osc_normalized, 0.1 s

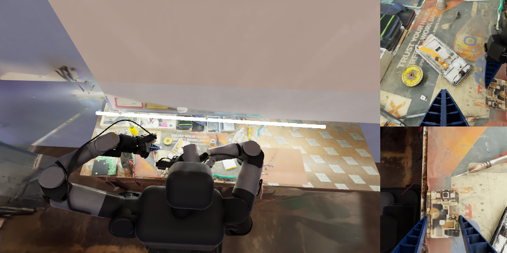R 224 93 11, -1 47 -88, 100 2 0, 45. L 330 158 99, 20 -71 -67, -96 -27 0, 0. Camera -83 -42 1116, 48 3 -88, 5 -100 0

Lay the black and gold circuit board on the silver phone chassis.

[0.002, -0.005, 0.033, -0.004, 0.001, -0.004, 0.28, 0.000, 0.000, 0.000, 0.000, 0.000, 0.000, 1.00]
